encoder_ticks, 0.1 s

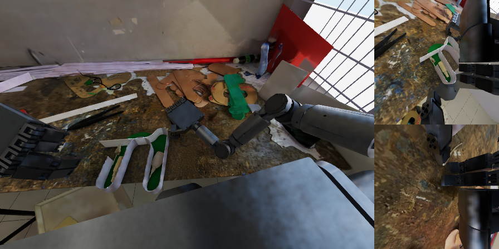R joints -30 90 125 69 -38 -82 -41, 442 -60 9, 13 4 -99, -94 31 -11, 10, tips -110 -58 136, -104 -72 131, -75 -83 130, -51 -80 42, -35 -101 41. L joints -146 -58 -92 73 38 134 64, 280 339 197, 28 -10 -95, -2 -99 10, 78, tips -109 43 150, -142 126 148, -119 145 148, -47 84 39, -29 104 41. Torso joints 96. Base. Head -14 52. Camera 34 -16 568, 59 -15 -79, -25 -97 0
1704,3077,3472,2836,1612,1112,1582,10,-110,-58,136,-104,-72,131,-75,-83,130,-51,-80,42,-35,-101,41,391,1391,1000,2877,2478,3577,2777,78,-109,43,150,-142,126,148,-119,145,148,-47,84,39,-29,104,41,96,0,0,2048,1884,2635

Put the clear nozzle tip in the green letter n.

1714,3075,3475,2850,1614,1111,1577,9,-109,-58,136,-104,-72,131,-75,-82,129,-52,-80,41,-35,-101,41,391,1391,1000,2877,2478,3577,2777,77,-109,43,150,-142,126,148,-119,145,148,-47,84,39,-29,104,41,96,0,0,2048,1885,2633
